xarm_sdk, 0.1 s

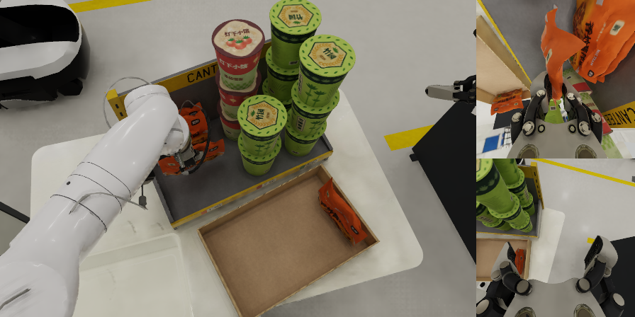R 492 -438 407, 79 21 -57, 25 -97 0, 125. L 588 65 193, 23 -17 -96, 97 12 21, 16. Camera 196 63 897, 44 -13 -89, -28 -96 0
right.set_servo_cartesian([491.7, -437.8, 406.7, -179.7, -54.9, 14.2])
right.set_gripper_position(841)
left.set_servo_cartesian([588.0, 65.1, 193.5, 167.6, 11.3, 94.6])
left.set_gripper_position(108)

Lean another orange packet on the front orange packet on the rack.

right.set_servo_cartesian([491.8, -437.8, 406.9, -179.6, -55.0, 14.2])
right.set_gripper_position(850)
left.set_servo_cartesian([599.5, 66.1, 192.0, 167.7, 11.8, 97.3])
left.set_gripper_position(0)
